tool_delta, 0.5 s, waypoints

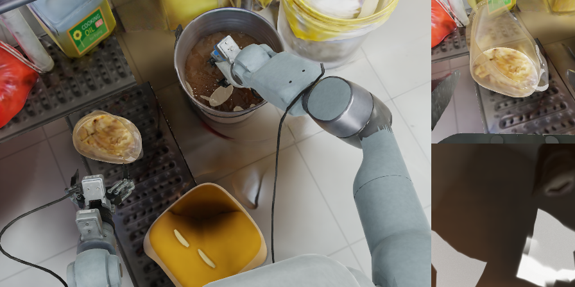R 19 1396 553, -23 94 25, 74 0 67, 32. L -260 1192 264, -12 55 83, 99 1 14, 101. Camera 1437, 0 97 26, 100 0 0

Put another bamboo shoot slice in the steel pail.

R507498470501500499501
